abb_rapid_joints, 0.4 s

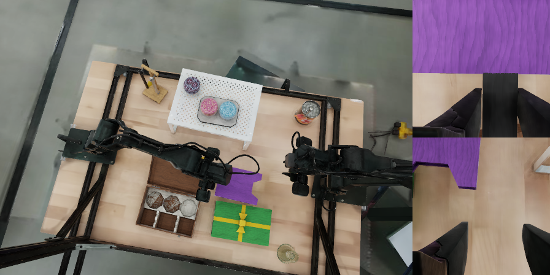R joints 2 54 59 -66 1 1, -1 -244 218, 0 46 -89, 100 0 0, 33. L joints -7 119 98 -52 -2 -3, -62 -8 114, -2 -31 -95, -100 7 0, 20. Camera -198 -5 1147, 27 4 -96, 16 -99 0
T_ROB_R: MoveAbsJ [1.5,54.1,58.7,-66.3,1.1,1.4], vmax, fine, tool0;
T_ROB_R: g_MoveTo 33.5;
T_ROB_L: MoveAbsJ [-6.8,118.9,98.2,-52.2,-2.0,-3.2], vmax, fine, tool0;
T_ROB_L: g_MoveTo 19.9;

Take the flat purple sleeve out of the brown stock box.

T_ROB_R: g_MoveTo 33.7;
T_ROB_L: MoveAbsJ [-3.5,127.7,107.0,-51.8,-1.2,0.2], vmax, fine, tool0;
T_ROB_L: g_MoveTo 0.0;
